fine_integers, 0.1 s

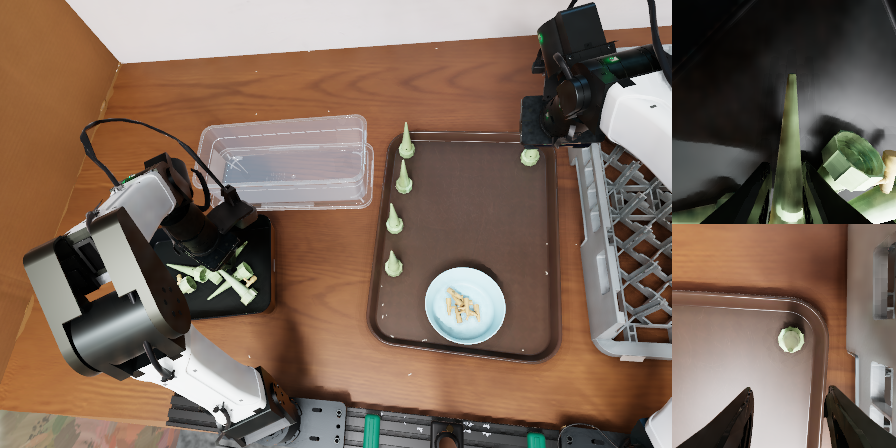R 448 -139 134, 39 2 -92, 2 -100 -1, 38. L 254 395 32, -8 -1 -100, -47 -88 5, 15. Camera 40 24 754, 37 22 -91, 10 -98 -19
44795,-13882,13356,-30649,-247,-6237,3824,25370,39485,3220,30102,-7641,-1216,1540

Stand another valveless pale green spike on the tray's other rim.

40641,-9510,18220,-28121,-4218,-5115,3882,26951,38434,10310,30658,-7634,668,920
